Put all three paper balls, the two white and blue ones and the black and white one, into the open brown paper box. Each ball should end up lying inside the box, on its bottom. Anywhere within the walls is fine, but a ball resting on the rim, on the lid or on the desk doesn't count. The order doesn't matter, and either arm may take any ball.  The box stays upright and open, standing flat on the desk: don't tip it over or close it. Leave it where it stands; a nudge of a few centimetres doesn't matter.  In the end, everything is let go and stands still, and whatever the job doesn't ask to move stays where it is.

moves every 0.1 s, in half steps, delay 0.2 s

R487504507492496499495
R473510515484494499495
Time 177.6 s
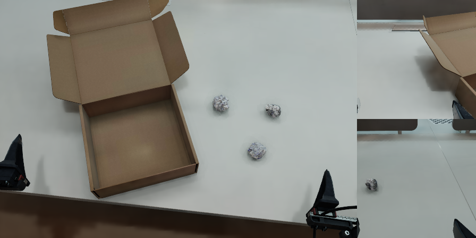C563 R576624283513523596599500486088 L423616298505519598600501495088

R454508524468486497492
R445504533455480496494
R441508536447476497491
R440516530444474497494
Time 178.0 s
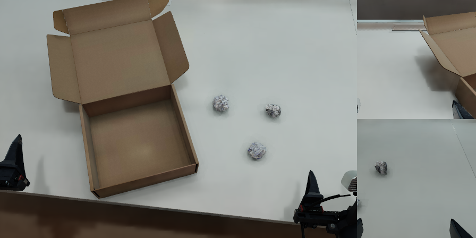C563 R568628287505545589600495497079 L423616298505519598600501495088

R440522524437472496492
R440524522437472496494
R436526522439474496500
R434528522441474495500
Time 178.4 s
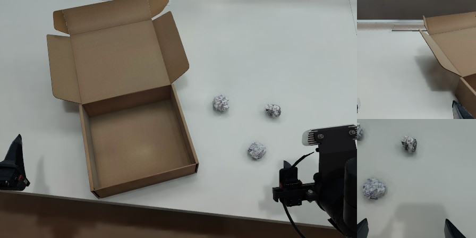C563 R556631293494576564599495516069 L423616298505519598600501495088

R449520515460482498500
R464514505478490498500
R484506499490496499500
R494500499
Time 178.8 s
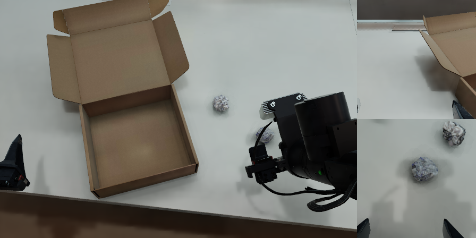C563 R547635297489590542596499528069 L423616298505519598600501495088

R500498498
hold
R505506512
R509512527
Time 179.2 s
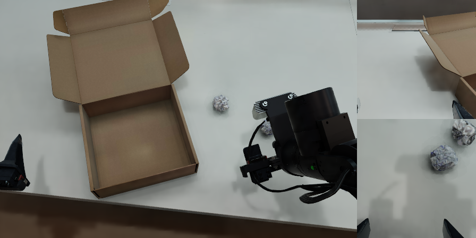C563 R545635297489591539595499530069 L423616298505519598600501495088

R517524557
R523528578
R522532580
R517532571
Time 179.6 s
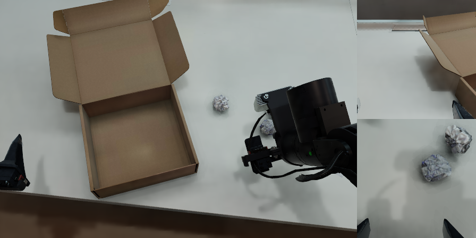C563 R549640306490592537596499528069 L423616298505519598600501495088

R507532552
R500532538
R498522524502498502460
R495514514502498502460
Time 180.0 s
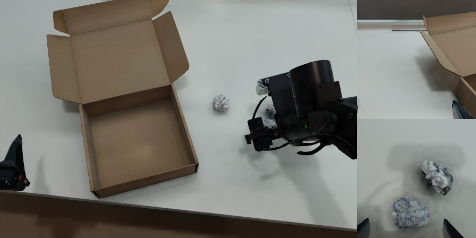C563 R551648316490592537596499528069 L423616298505519598600501495088

R497502508502498502460
R499500506502498500464
R498498504502498500475
R498498502502498500475
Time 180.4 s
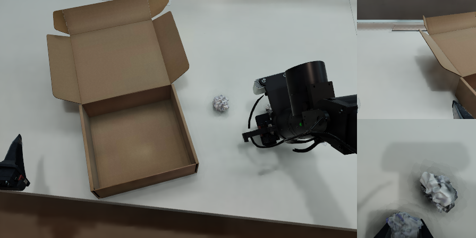C563 R551649318489592538596499529026 L423616298505519598600501495088

R500498502500498500475
hold
hold
hold
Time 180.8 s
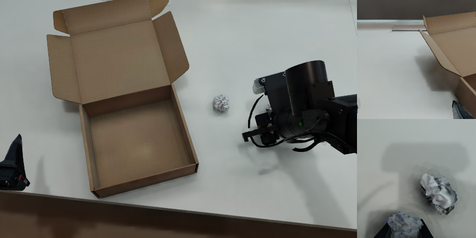C563 R551649318489592538596499530026 L423616298505519598600501495088

hold
hold
hold
hold
R490488497
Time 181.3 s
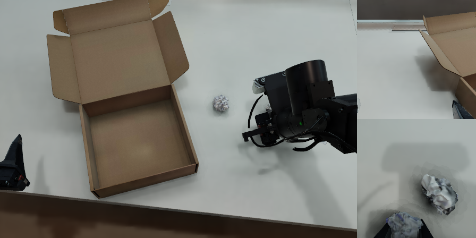C563 R551649318489592538595499530026 L423616298505519598600501495088

R479474494
R450448485498502500490
R428428479498504498490
R403424469492504497490
R396428461487506495490
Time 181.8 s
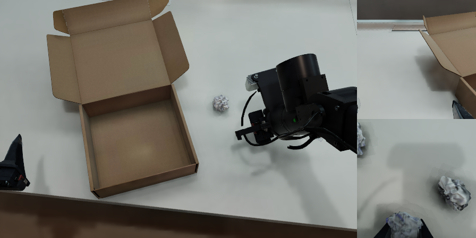C563 R542641316488592537595500532026 L423616298505519598600501495088

R387444456483508494490
R387458454481508494490
R383478453481508492490
R381490455483510492490
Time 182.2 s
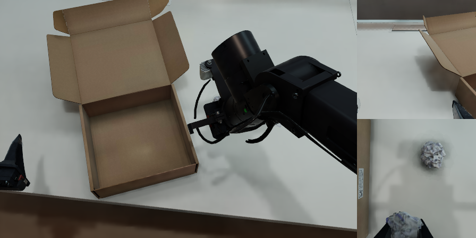C563 R518628310489595529595501532026 L423616298505519598600501495088

R390524460487510493490
R400546463489508493490
R430564476493508495490
R450572485498506496490
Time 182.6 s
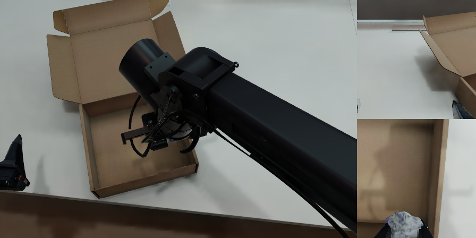C563 R494631302493598520595500530026 L423616298505519598600501495088

R474564496502506498490
R486558503504504500490
R494538503504504500531
R496524504504502500531
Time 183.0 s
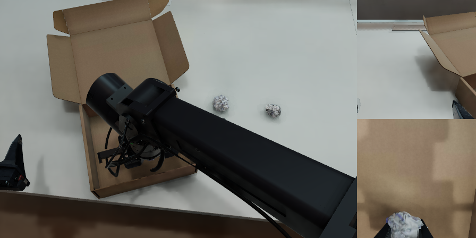C563 R488644300495598518596500529026 L423616298505519598600501495088

R500510504504502500525
R502504502504502498507
hold
hold
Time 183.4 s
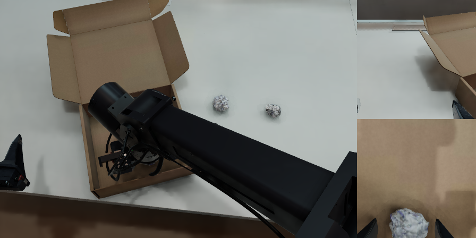C563 R487647300494598518596500529055 L423616298505519598600501495088

hold
hold
hold
hold
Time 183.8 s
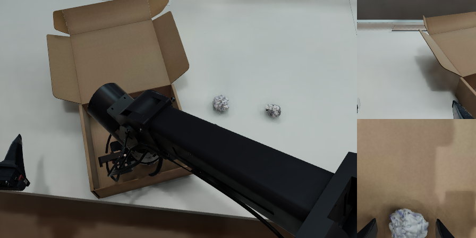C563 R487647300495598519596499528056 L423616298505519598600501495088

hold
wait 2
R500484502
R500468504
R507428515502498502500
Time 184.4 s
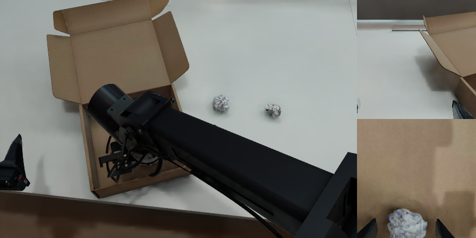C563 R487647300496598519596498528056 L423616298505519598600501495088

R516398525504498502500
R542398536508496503506
R564418542510494503506
R593460552512492503507
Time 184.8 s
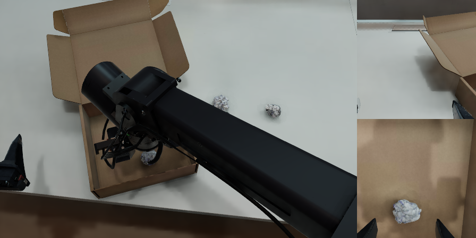C563 R489632304494597523596500528058 L423616298505519598600501495088

R610486560516490503505
R615510568519490506505
R609520572521488508500
R590524566517488508500
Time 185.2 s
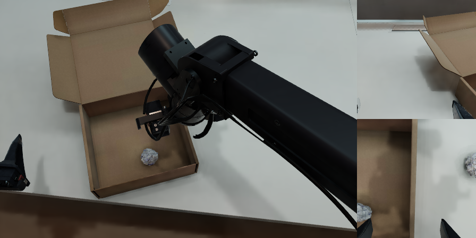C563 R511629315493595530596498529066 L423616298505519598600501495088

R574520559515488507500
R546510540511490505500
R528502525506492503500
R507494513504492504500
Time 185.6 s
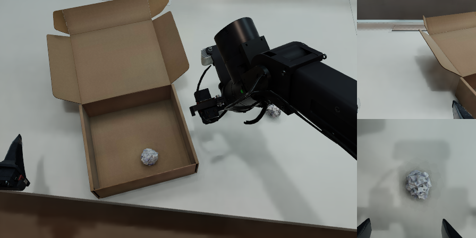C563 R527634324490593536595498532067 L423616298505519598600501495088

R499494506502496504500
R494496503
R494496503
R494494503
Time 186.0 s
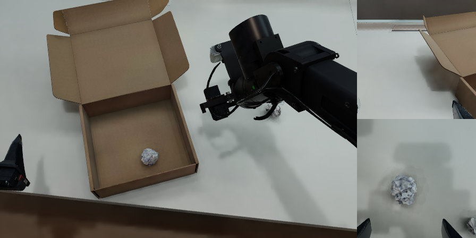C563 R530635326489592537594498534067 L423616298505519598600501495088

R494494503
R496496502
R498496502
R500496502
hold
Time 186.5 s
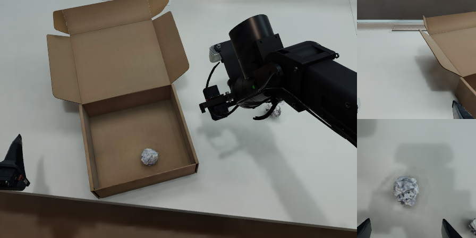C563 R529635326488592537594499535067 L423616298505519598600501495088

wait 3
R497512506
R491526513
R488550521
R486566523
R486560523
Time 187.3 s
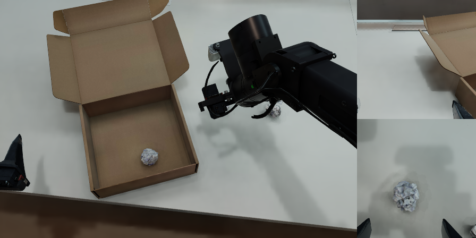C563 R528637328487592538594499535067 L423616298505519598600501495088

R490552517
R493536513500500500460
R495524509500500500460
R496516502500500500460
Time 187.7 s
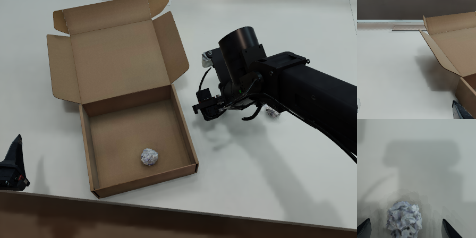C563 R526647332487592538594499535053 L423616298505519598600501495088

R498512498498500500466
R500510498498500500476
R500510496498500498476
R500510496498500498476
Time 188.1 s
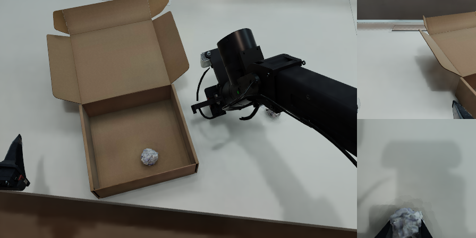C563 R526647333486591539594499535024 L423616298505519598600501495088

R500510496
R502508498
R502506498
R500504498
hold
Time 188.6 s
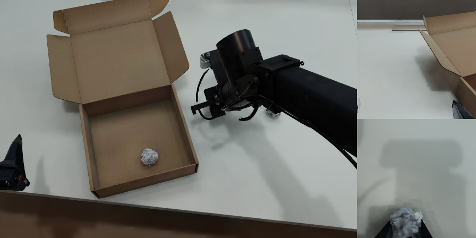C563 R526648333487591538594499535024 L423616298505519598600501495088

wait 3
R494486497
R487472495
R465438491498492500490
R449406491498486500490
R422396481496478498490
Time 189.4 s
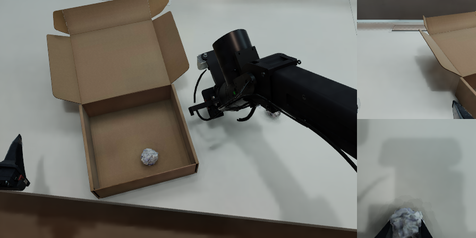C563 R523645332487592536593499537024 L423616298505519598600501495088

R407406468491472495490
R392452458487468493490
R389490452485468491490
R393530456487472493490
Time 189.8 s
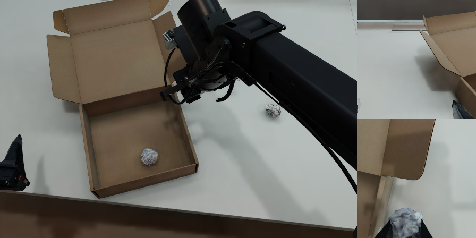C563 R507628330483593533587498550024 L423616298505519598600501495088

R398548463489474495490
R422558477494484497490
R442562483496490498490
R463552495
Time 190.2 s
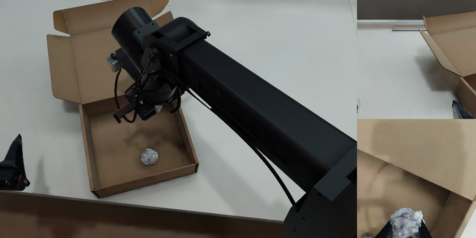C563 R485637321483596521575499566024 L423616298505519598600501495088

R474542502
R486528503502502504532
R492518505502502504532
R494504505502502502526
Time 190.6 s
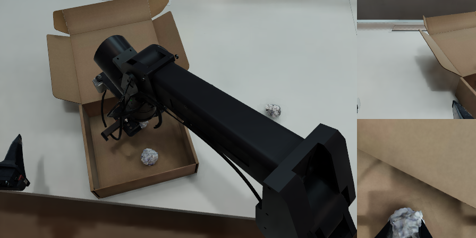C563 R480646320483596520574499568027 L423616298505519598600501495088

R496498504502502502507
R498496502
R498494502
R498492502
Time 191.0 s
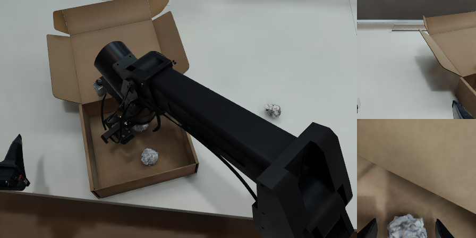C563 R479649320482596521574499567055 L423616298505519598600501495088

R498492504
R498492504
R498492504
R500494502
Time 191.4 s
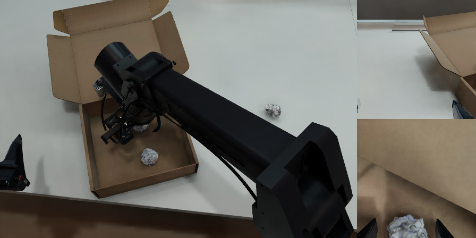C563 R479649320482596521574499567055 L423616298505519598600501495088

R500496502
R500496502
hold
hold
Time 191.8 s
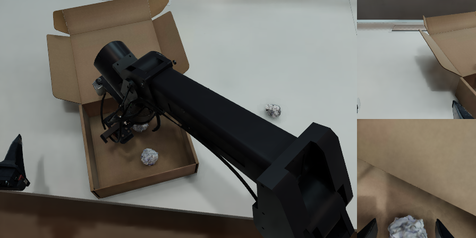C563 R479648320482596521574499567055 L423616298505519598600501495088

R506480495
R509464493
R533428485500504500500
R556404481500506500500
R595408485502518500507
R622430491504528500507
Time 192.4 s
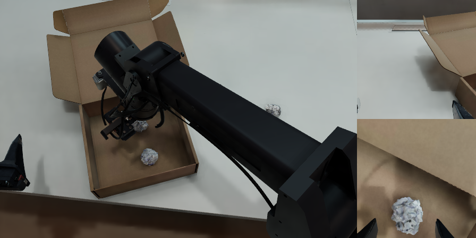C563 R484635318481595523575500566055 L423616298505519598600501495088

R643470499504536500507
R647492508506540501500
R646512517508542503505
R644522519508542503500
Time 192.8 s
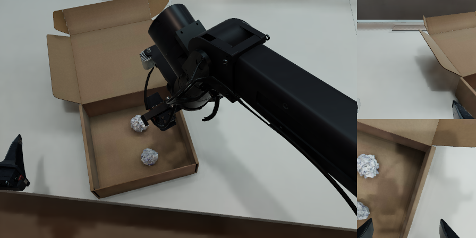C563 R510625317485595529588499548064 L423616298505519598600501495088

R642532519508540503500
R642536519508536503500
R626534518508528503500
R608530516506520503500
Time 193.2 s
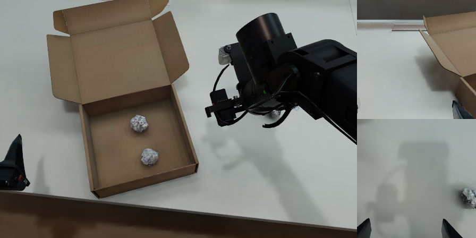C563 R539630319493593536598499522067 L423616298505519598600501495088

R569520512504508502500
R543514508
R514508505
R502506502
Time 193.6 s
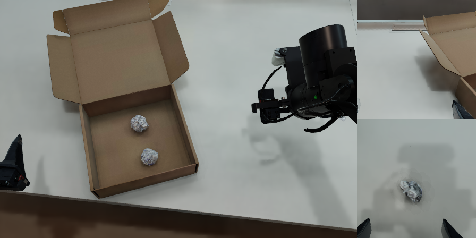C563 R556634322497592540599499511067 L423616298505519598600501495088

R498506498
R496506498
R496506500
R496506500
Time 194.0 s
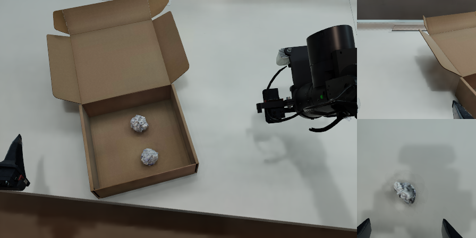C563 R557634322496592540599499511067 L423616298505519598600501495088

R498504500
R498504498
R500504498
R500504498
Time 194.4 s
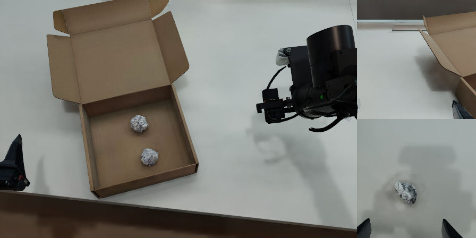C563 R557634322496591540599499512067 L423616298505519598600501495088

hold
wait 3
R499514506
R495528514
R494546523
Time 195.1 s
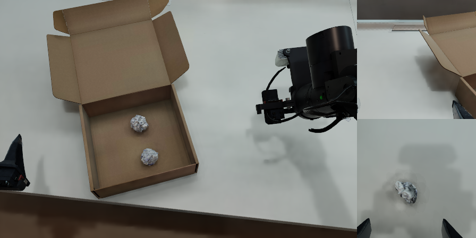C563 R557635322496592540599499513067 L423616298505519598600501495088

R493554529
R494550527
R494540525
R498524518502502502460
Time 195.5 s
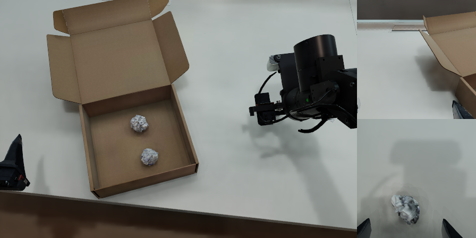C563 R555645326496592539599499513067 L423616298505519598600501495088

R499514512502502500460
R499504508502500500460
R500500504502502500466
R500498502502502500478
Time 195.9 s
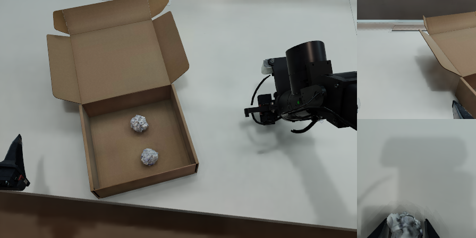C563 R555649328496592539599499513023 L423616298505519598600501495088

R500498502502502500482
R502498502500502500482
R502496502500502500482
R502496502
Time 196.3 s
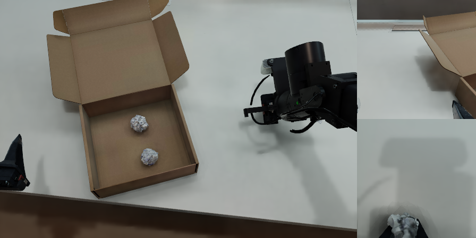C563 R555649328495592540599499513018 L423616298505519598600501495088

hold
hold
hold
R492488497
R482476496
